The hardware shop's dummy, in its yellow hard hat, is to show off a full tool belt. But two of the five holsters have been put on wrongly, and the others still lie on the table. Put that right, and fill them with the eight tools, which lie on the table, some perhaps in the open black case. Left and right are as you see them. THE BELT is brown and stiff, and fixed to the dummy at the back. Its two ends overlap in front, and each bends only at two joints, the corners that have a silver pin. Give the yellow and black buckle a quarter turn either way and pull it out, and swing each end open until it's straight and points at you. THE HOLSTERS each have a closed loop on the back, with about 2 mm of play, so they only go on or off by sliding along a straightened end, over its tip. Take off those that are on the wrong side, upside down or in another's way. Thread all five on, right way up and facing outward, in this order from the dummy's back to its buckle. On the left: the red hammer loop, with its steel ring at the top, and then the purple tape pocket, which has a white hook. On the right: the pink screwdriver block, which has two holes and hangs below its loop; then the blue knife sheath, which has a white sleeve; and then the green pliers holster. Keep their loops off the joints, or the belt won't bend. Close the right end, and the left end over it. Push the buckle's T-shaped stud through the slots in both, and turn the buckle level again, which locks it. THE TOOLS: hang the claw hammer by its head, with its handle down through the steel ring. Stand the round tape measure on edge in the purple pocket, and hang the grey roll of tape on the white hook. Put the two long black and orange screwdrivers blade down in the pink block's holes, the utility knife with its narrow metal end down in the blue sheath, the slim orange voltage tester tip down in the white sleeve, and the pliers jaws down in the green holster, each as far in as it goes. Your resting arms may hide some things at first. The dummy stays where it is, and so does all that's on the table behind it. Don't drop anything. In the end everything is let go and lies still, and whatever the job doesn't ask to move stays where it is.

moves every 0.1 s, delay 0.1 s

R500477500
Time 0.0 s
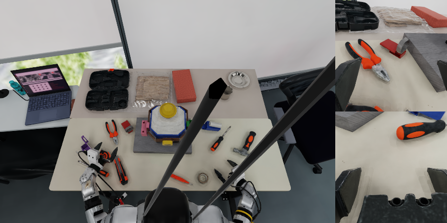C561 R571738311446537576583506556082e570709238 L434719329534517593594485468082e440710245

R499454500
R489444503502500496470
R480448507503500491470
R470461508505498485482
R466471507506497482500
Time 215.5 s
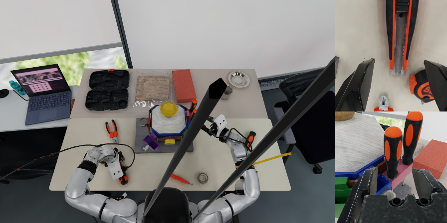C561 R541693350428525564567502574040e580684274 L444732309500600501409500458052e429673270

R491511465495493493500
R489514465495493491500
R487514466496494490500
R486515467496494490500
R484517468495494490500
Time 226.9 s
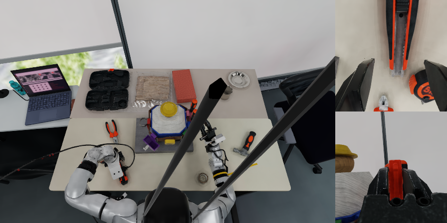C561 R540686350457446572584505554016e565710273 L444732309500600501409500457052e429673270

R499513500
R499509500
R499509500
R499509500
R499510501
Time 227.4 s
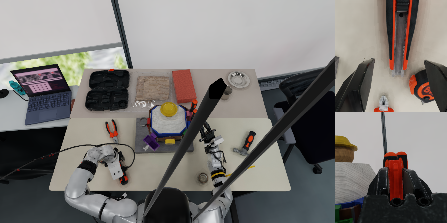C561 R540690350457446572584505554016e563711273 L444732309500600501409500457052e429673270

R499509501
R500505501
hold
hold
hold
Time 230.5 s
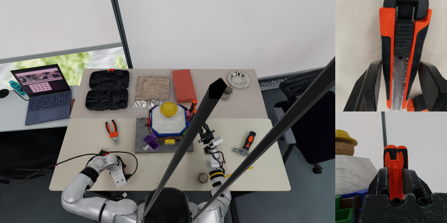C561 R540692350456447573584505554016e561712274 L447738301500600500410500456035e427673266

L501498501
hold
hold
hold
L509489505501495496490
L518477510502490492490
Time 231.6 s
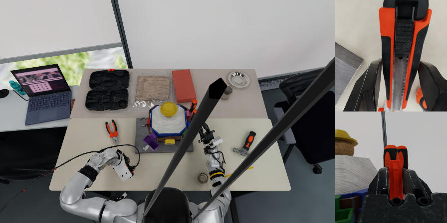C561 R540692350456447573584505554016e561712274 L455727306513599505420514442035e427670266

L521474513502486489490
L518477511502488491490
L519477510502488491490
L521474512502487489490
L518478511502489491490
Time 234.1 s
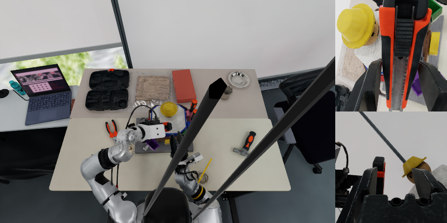C561 R511671325480446582558561554042e550720264 L495675332552569551516550415035e442662287

R492497495498500504500 L500497503
R492497495498500503500 L500497503
R492497495499500503500 L499498503
R492496495499499503500 L499498502
R493497496
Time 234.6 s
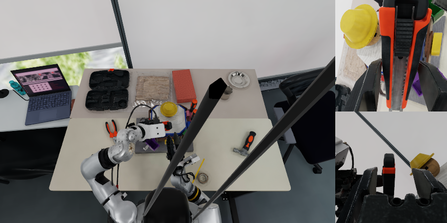C561 R508669323482447583554565553042e544721264 L495674333552568552517551416035e442662287

R495499497
R497500497
R498500498
R499500498
R499500498
R499500498
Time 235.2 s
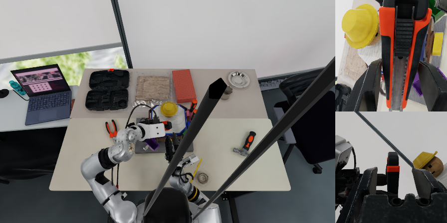C561 R507668323482447583553566553042e543721264 L495674333551568552517551416035e442662287

hold
hold
hold
hold
R498491513
R495482526
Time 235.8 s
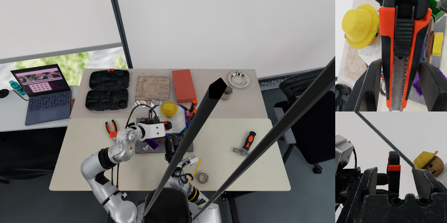C561 R507668323482447583553566554042e542721265 L495674333551568552517552416035e442662287

R496484529
R498493525497500501500
R500499515
R501499508
R501500504
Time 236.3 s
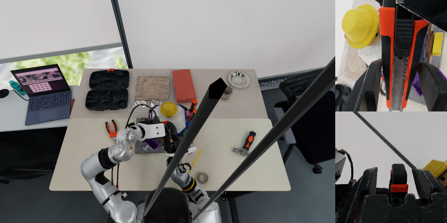C561 R505662331483447583553566553042e539718273 L495674333551568552517552416035e442662287

R500499502
R500499502500500500460
R500499501500500500460
R500500501500500500473
R499499500501499500483
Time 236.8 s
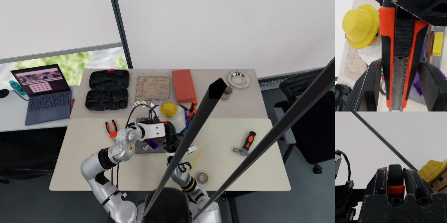C561 R505663332483448583553567553019e539718274 L495674333551568552517552416035e442662287

R499499500501499500483
R499499500500500500483
hold
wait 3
L501501499500500500516
L501501500500500500516
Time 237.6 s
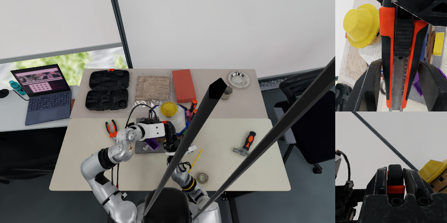C561 R505663332483448583553567553019e538718274 L495674333551568553517552416035e442662287

L501501500500500500513
hold
hold
hold
hold
L491490492
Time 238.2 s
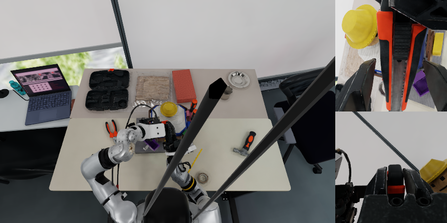C561 R505662332482448583553567553019e538718274 L495674333551568552517552416049e442662287

L483480484
L483479481
L482491489500506507520
L477502496500510514520
L471510505501511519511
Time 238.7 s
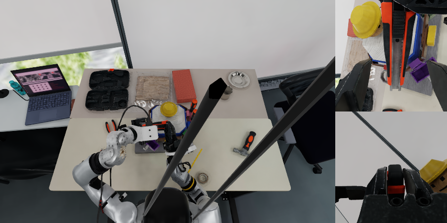C561 R505662332483448583552567553019e539718274 L488668328550570551513553416062e438659282

L471515509501512520500
R514494498497501494490 L472518510501512520500
R527488497495502487490 L471519510501511520500
R522489497495500489490 L480513507501508513500
R519491499494502488490 L479515507501508514500
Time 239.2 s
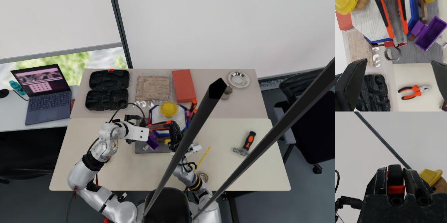C561 R510660331480451585559563550019e545716276 L476674331538581545484553417068e435659278

R520494503492504486490 L476519508501509516500
R524492505491507482490 L470525510501511519500
R524494507489507482490 L470527510501512520500e498500496
R524494509487507483490 L470529509501512520500e498500496
R524495511486508484490 L471531509501512519500
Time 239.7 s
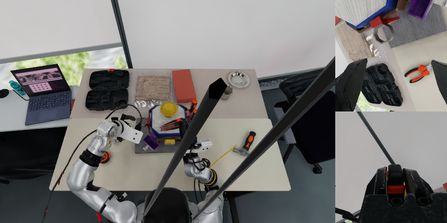C561 R519656332477465591577552539019e556707283 L466683335524588541459548422068e434661278

R516498508490505490490 L480524506500508513500
R516502511490505490490 L481523506501507512500
R518501513490506488490 L480526507501509513500
R517499512492506489490 L482524506501508512500
R516502514493506489490 L482525506501508513500
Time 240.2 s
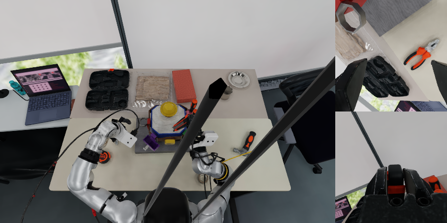C561 R526654336480482596588539526019e564696287 L456695338510591540440537429068e434663278

R516505516494506488490 L480529507501508514500
R516504515495506488490 L481528506501507512500
R514508516496506487490 L480528506501508512500
R513511518498506486490 L480530507501508513500
R514510518499507487490 L480530507501508513500
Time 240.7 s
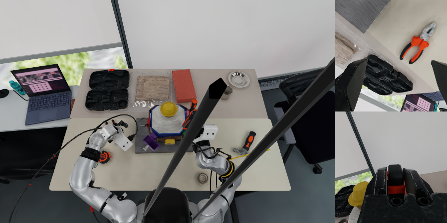C561 R530657341483492598595524518019e568691287 L448707340498591541426526438068e434666279

R516513520498509488490 L480531506501508513500
R516516521497510489490 L479532506501507513500
R516516521497509490490 L480531506501507513500
R514510515498507493490 L485520504501504509500
R511507509499505496490 L487516503500504507500
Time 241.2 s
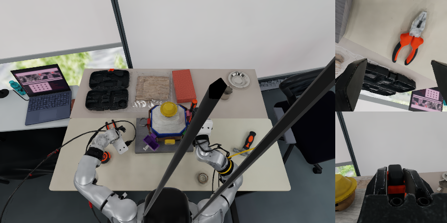C561 R533663349490496599599508510019e569690287 L441721343486590542416512447068e435671281

R509508505498504497490 L489515503500503506500
R509508504498504498490 L489516503500503507500
R508509504497503498490 L490514502500503506500
R508510504497503498490 L491511502500502505500
R507510504497503498490 L492509501500501504500
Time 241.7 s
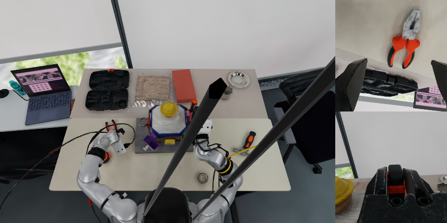C561 R533663350491494599599507509019e569691286 L437728344481588544412505452068e436673283

R507511504496503498490 L493508501500501504500
R507511504496503498490 L493507501500501503500
R507512503496502498490 L493507501500501503500
R507513504496502498490 L493506500500501503500
R507512504495502498490 L495504499
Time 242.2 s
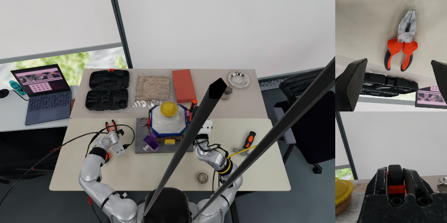C561 R533663350492493599599507509019e569691286 L435731345479587544411502454068e437675284

R507512504495503498490 L496502500
R507513504495503498490 L498501499
R507512504495503497490 L497501499
R506512504495502497490 L497500499
R506512504495502497490 L497500499
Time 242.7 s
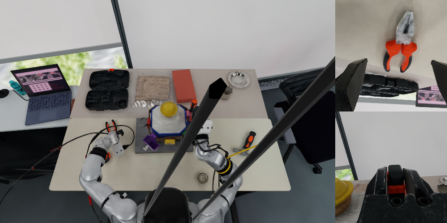C561 R533663350492493599599508509019e569691286 L435732345478587545411501455068e437675284

R507512504495502498490
R507512504495503498490
R507512504495503497490
R507513504495502497490
R507512504495502497490
R507512504495502498490
R507513504495503497490
R507512504495503497490
R504506502497502498490
R501499501499500500490
R503499501498501500490
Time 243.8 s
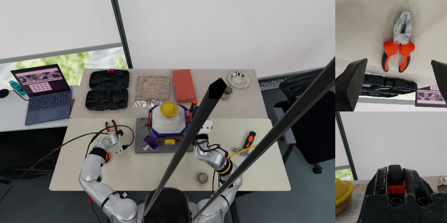C561 R533663350492493599599507508019e568691286 L434732345477587544411500454068e437675284

R508500503496502500490
R510503504496503500490
R511505504496503499490
R511505503497503499490
R510507503497503499490
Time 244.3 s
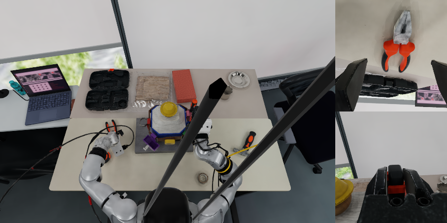C561 R533663350492495600599507508019e568691287 L434732345478587544411500454068e437675284

R509510503497503499490
R509513503497503499490
R508514503497503499490
R506513503496502498490
R506513504495502498490
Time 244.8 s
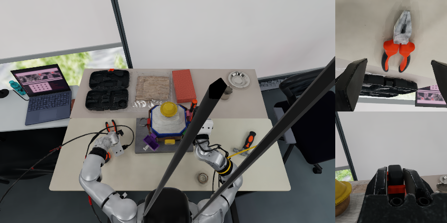C561 R534663350493493599599509507019e569691286 L434732345478587544411500454068e437675284

R505513504495502497490
R506512504495502497490
R506512504495502498490
R506512504495502498490
R506512504495502498490
R506512504495502498490
R506512503495502497490
R505512503495502497490
R505512503495502497490
R505512503495502498490
R505511503495502498490
R505511503495502498490
R505506503495502498490
R506500503495502498490
R507495503495502498490
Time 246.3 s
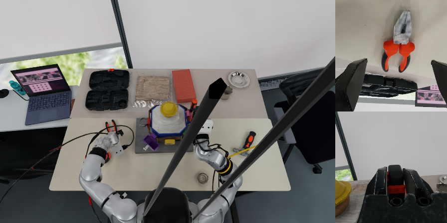C561 R534663350493494600599508507019e569691286 L434732345478587544411500454068e437675284

R507490502497502499490
R506483499
R506487499
R507490499502501502490
R506489499502501502490
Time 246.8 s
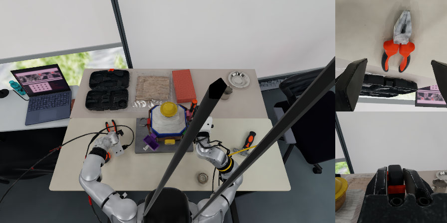C561 R535664351494500600600505506019e568689288 L434732345478587544411500454068e437675284

R506490500502501502490
R506490500502502502490
R505492500502501502490
R502494499
R501497500
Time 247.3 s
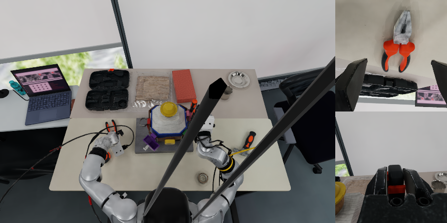C561 R536662351495499600600506505019e569688287 L434732345478587544411500454068e437675284

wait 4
R500503500
R499507500501500500490
R499510500
R499510500
R497511500502500499490
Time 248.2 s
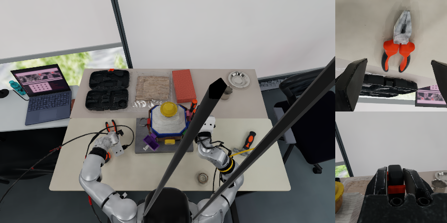C561 R537664351495499600600507505019e569689287 L434732345478587544411500454068e437675284

R497511500
R497507500
R497503500
R497507500
R497511500
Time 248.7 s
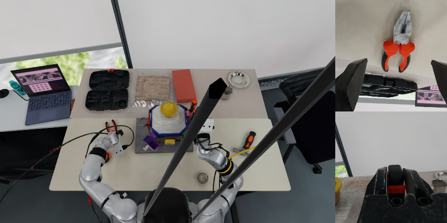C561 R537666351496497600600507504019e569692285 L434732345478587544411500454068e437675284

R497510499
R497508499
R497508499
R497510500
R497509500
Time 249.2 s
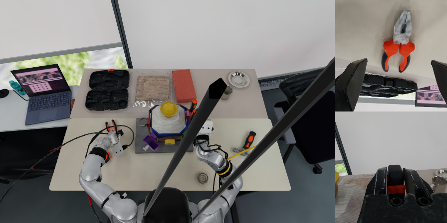C561 R536670351496497600600507504019e569694284 L434732345478587544411500454068e437675284

R497510500
R497510499
R497507499
R497504499
R497502499
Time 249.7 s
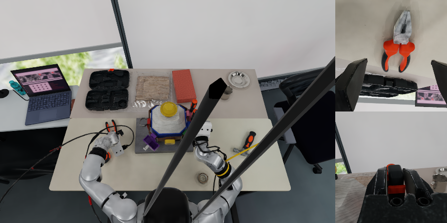C561 R536673351496497600600507504019e569696283 L434732345478587544411500454068e437675284

R497502499
R497502499
R497502499
R498502499
hold
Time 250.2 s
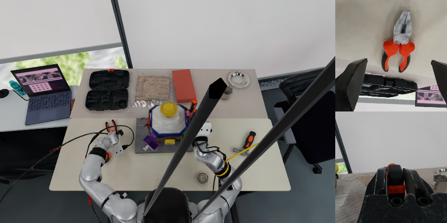C561 R536673351495497600600507505019e569697283 L434732345478587544411500454068e437675284

hold
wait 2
R499510501
R499518501
R499516501
R499512501
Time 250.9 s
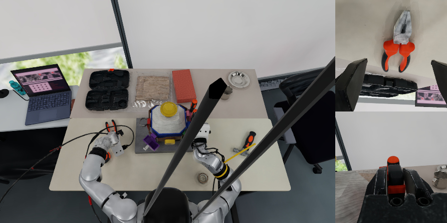C561 R535678351495498600600507505019e569699281 L434732345478587544411500454068e437675284

R499512501
R499512501
R499509501
R499507501
R500507501
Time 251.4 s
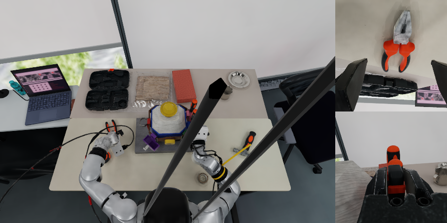C561 R535683351495497600600507505019e568702279 L434732345478587544411500454068e437675284

R500508500500499500490
R499508500
R499505500
R499502501
hold
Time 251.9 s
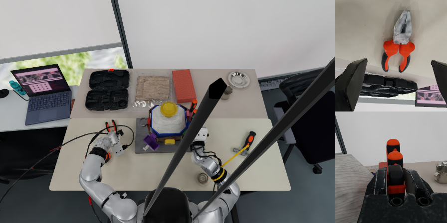C561 R535686351495497600600507505019e568703277 L434732345478587544411500454068e437675284

hold
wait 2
L496512506500502500500
L493521511500503500500
L488523512500503502500
L486520508
